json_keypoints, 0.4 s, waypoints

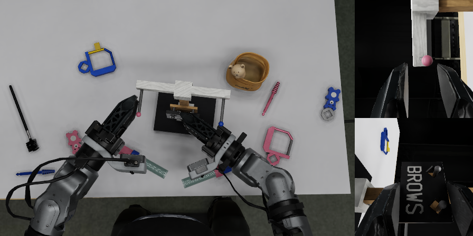R 278 -16 113, 61 79 -3, 0 4 100, 48. L 284 77 232, 80 -60 -1, -2 -1 -100, 31. Camera 109 0 1028, 18 0 -98, -1 -100 0
{"right": {"points": [204.1, -111.1, 116.4, 277.6, -17.6, 79.0, 277.8, -15.1, 146.8]}, "left": {"points": [187.9, 148.6, 233.3, 283.4, 76.3, 206.9, 284.3, 76.8, 257.9]}}

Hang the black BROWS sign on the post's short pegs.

{"right": {"points": [206.6, -112.6, 116.6, 279.9, -18.0, 102.0, 279.7, -17.1, 125.5]}, "left": {"points": [188.2, 147.8, 232.9, 283.9, 75.6, 207.1, 284.6, 76.2, 258.0]}}
